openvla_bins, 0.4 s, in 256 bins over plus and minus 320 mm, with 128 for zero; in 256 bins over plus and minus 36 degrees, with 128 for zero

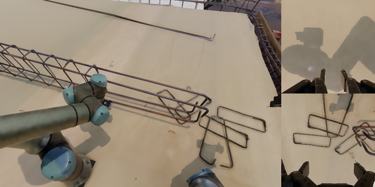R 498 48 448, 13 18 98, -96 -22 16, 87. L -285 153 818, -28 71 65, -14 63 -76, 32. Camera 800, 0 -62 -79

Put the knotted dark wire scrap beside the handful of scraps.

128 128 128 128 128 128 254 154 141 115 119 157 177 93
